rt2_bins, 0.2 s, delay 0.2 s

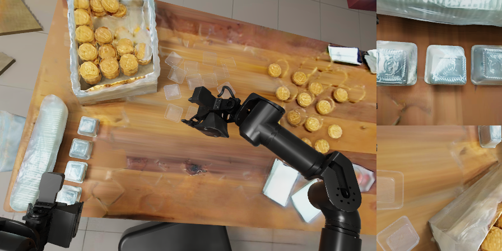R 639 -199 105, 40 48 -78, 77 -64 0, 78. L 493 294 104, 22 -4 -97, -52 -85 -8, 81. Camera 481 37 948, 12 -25 -96, -37 -91 19

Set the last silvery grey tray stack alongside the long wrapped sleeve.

1 128 128 128 128 128 128 63 128 128 128 128 128 128 55
